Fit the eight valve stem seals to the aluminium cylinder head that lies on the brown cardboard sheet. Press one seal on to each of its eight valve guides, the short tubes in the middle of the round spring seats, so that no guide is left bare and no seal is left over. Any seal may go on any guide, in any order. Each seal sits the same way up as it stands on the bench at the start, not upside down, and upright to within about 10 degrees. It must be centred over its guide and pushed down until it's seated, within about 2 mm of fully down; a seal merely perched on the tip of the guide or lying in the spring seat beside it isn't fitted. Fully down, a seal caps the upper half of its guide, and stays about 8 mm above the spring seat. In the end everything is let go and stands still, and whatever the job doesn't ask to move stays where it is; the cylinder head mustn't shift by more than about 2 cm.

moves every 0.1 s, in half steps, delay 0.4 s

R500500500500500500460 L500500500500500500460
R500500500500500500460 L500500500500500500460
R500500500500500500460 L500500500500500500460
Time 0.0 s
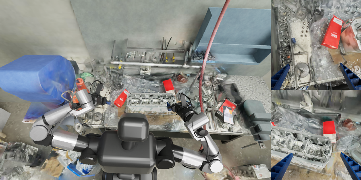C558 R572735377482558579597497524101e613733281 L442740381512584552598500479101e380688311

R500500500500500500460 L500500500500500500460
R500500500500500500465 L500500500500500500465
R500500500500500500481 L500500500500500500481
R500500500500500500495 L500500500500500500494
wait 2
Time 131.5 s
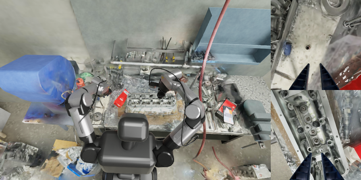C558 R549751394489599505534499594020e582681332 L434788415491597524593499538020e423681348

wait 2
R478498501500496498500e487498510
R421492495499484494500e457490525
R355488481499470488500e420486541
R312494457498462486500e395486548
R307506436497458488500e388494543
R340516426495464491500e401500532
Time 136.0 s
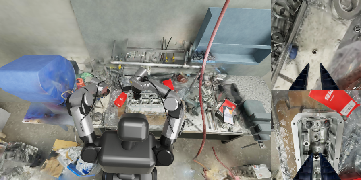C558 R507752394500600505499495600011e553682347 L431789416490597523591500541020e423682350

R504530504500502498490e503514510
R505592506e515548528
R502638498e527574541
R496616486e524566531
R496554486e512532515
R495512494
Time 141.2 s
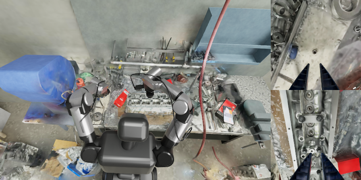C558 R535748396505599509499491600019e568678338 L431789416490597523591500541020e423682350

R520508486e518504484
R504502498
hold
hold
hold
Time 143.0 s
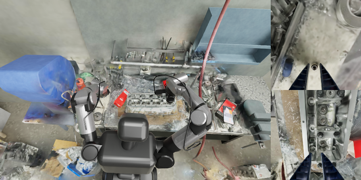C558 R565751387500600505500495600019e587678323 L429799421490597523591500541020e427689355

L500500500500500500489
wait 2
L514470498
L526442499
L542412497502508500490
L547398493502516500490
L561398489502518498490
L571406484502518498490e494464466
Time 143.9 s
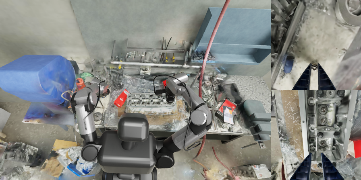C558 R565751387500600505500495600019e587678323 L430795420489597522591501541012e427687354

L576408481502520500490e497470470
L577408483502520500490
L575408485502520498490
L575408485502520498490
L543446493502512500490
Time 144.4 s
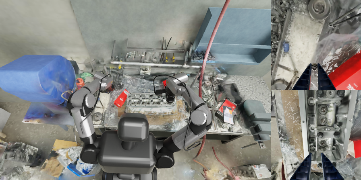C558 R565751387500600505500495600019e587678323 L444772417492597524596501528012e428677346

L516482500e496500498
Le490504503
hold
hold
hold
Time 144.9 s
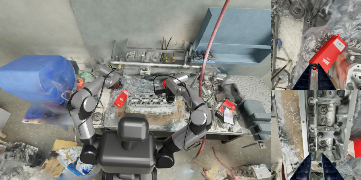C558 R565751387500600505500495600019e587678323 L459753413496597525599500514012e432672341

L509498495500506500490e498498498
L540496479498526498490e500496496
L579494455496550498490e503494494
L609488433496568496490e505492491
L621480418498582496490e507490489
L620476408500586498490e507490487
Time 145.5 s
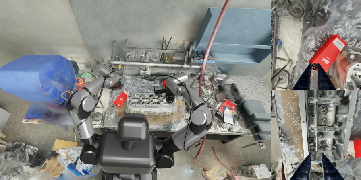C558 R565751387500600505500495600019e587678323 L461753412498597525600500509012e431672341

L612474403504584498490e505490487
L592476407504576498490e503492490
L566478424504560500490e503492492
L539486453504536500490e501496494
L516494480502514500490e500498496
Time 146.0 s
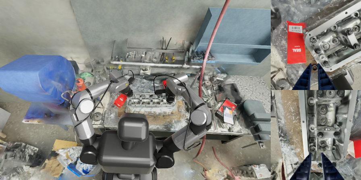C558 R565751387500600505500495600019e587678323 L489749393514597518582499443012e432670339

L504498496
hold
hold
hold
L498534504e496510515
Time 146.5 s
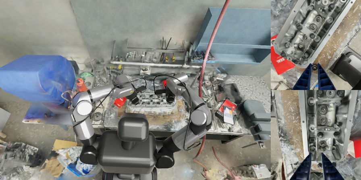C558 R565751387500600505500495600019e587678323 L501746380521597514556500417012e432669338

L496600504e490532539
L497618492e491540545
L498566486e495522525
L503514494
hold
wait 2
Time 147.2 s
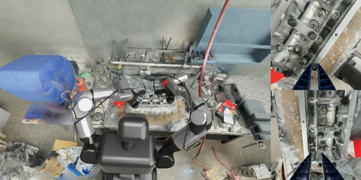C558 R565751387500600505500495600019e587678323 L500762380521597515556501417012e431674343

L500504502
L500508502
L500510500
L498510500
L498510498
L498508498e491512511
L498506498e491514513
L500506498
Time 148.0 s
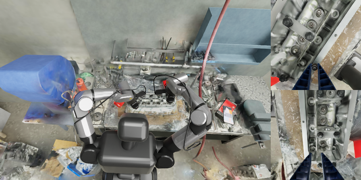C558 R565751387500600505500495600019e587678323 L501763380521597515556500417012e431675344

L500506498
L498504498
L500500500
hold
hold
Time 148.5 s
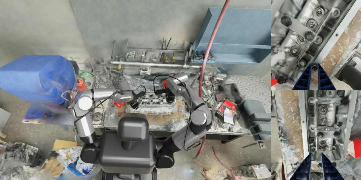C558 R565751387500600505500495600019e587678323 L501765380521597515556500417012e431676346

hold
L500500498500500500514
L500500500500500500509
L500500500500500500505
L500498498
L500490500
L500484500
L500450502502492500500e491496493
L500422502502486500500e492488485
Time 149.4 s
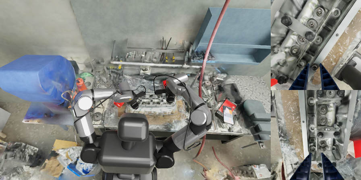C558 R565751387500600505500495600019e587678323 L501765380521597515556501417020e430676346

L487402512502478498500
L466394518502470498500
L451404526502468498500
L443418527502468498500
L464456516502480500500
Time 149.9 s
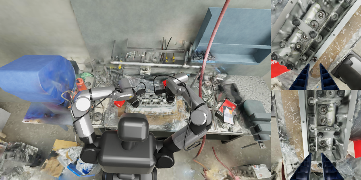C558 R565751387500600505500495600019e587678323 L499754380519597516562501422020e429675344

L491486505502494500500
hold
hold
L477500511e485500496
L419500533504498502500e452500483
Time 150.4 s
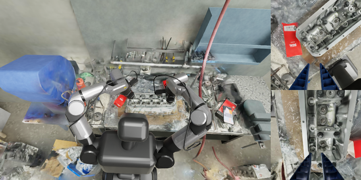C558 R565751387500600505500495600019e587678323 L489735384516597520578501438020e423670337

L353506549506496503500e414506468
L314522544e392516456
L313538522498498498500e390526450
L347546502494498497500e408532456
L407536493496498496500e442524470
L465514494e476510487
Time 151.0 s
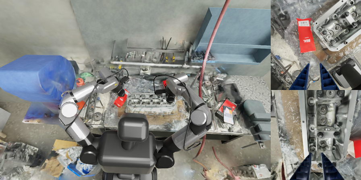C558 R565751387500600505500495600019e587678323 L468737391514596523578504438020e413671333

L494500499
hold
hold
hold
R472496505502500502500e489496507
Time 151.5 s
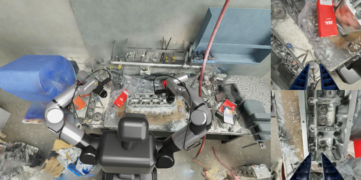C558 R565751387500600505500495600019e586678323 L442744392515597520579500438020e396676325

R403488517505500506500e461486527
R319484517503498510500e425478549
R260492497500496514500e400480562
R248508465492494519500e396490560
R282518439488494517500e409500549
R361516448489496509500e439504531
R445508474494496503500e473504513
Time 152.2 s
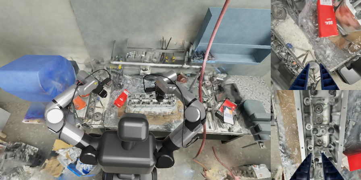C558 R538749389494600507502493600019e577675329 L442744392515597520578501438020e396676325

R490502497
hold
hold
hold
hold
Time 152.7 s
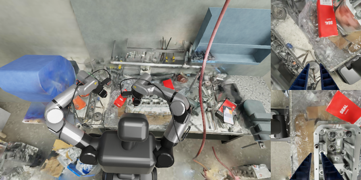C558 R501751379484599500500500600019e560674338 L442744392515597520578501438020e396676325

R500530502e505512509
R500582502e511532527
R499594494e514538531
R501552490e508522517
R498512496
R498498500
hold
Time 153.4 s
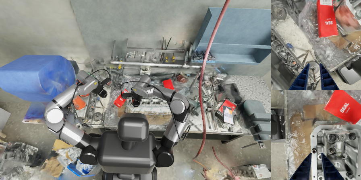C558 R501761381484599502500498600019e561677340 L442744392515597520578501438020e396676325

hold
R500500500500500502480
R500500500500500502480
R500500500500500500489
R500500500500500500489
R500500500500500500489
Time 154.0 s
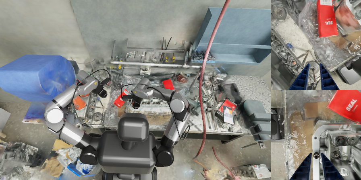C558 R501765380484599500500500600016e562680342 L442744392515597520578501438020e396676325

hold
hold
R500450500
R500402500
R495426507
R496476504
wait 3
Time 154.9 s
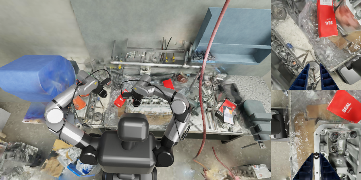C558 R501754380484599500500500600012e562678341 L442744392515597520578501438020e396676325

R497498508e495506507
R490496533502498498490e487522524
R482498556504496500490e477540543
R479502563e475554549
R486506554498504502490e479554543
R490508533498504504490e485540528
R493506513e495518513
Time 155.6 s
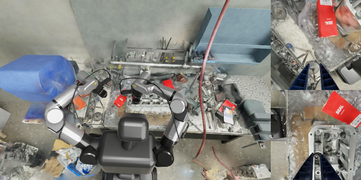C558 R500751385485599502499498600012e560679343 L442744392515597520578501438020e396676325

R498502502
hold
hold
hold
R501548506500502498490e503522512
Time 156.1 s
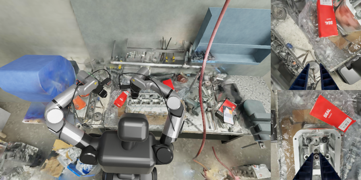C558 R498752394483599503500497600012e557689350 L442744392515597520578501438020e396676325

R501634508e517558526
R499654492496498500490e521568528
R502588484494498501490e514538515
R499520494
R500500500
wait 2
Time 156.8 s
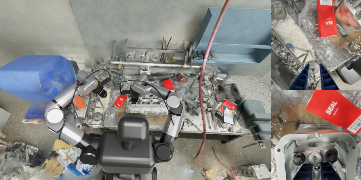C558 R497773395483599502500498600012e559697354 L442744392515597520578501438020e396676325

R500504500
R500506500
R502508498
R502510498
R502510500
R502510500e494492499
R500512500e494490497
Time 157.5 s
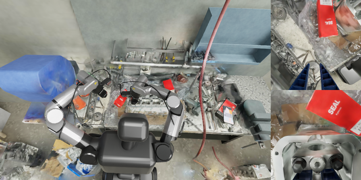C558 R497775394483598502500498600012e560698354 L442744392515597520578501438020e396676325

R502508500
R500504498
R500504498
hold
hold
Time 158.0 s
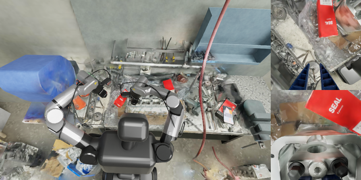C558 R497777394483598502501498600012e559697354 L442744392515597520578501438020e396676325

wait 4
R500502498500500498514
R500500498500500498510
R500498498500500500506
R500500498498500500505
R500492498498500500505
R500486498
R504450498
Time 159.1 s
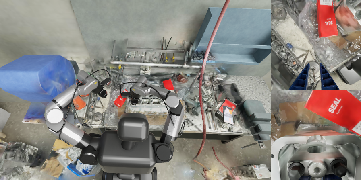C558 R497777395483599503501497600015e559697354 L442744392515597520578501438020e396676325

R506416499
R517394506
R531390505e506444467
R545404505e514446464
R557418507
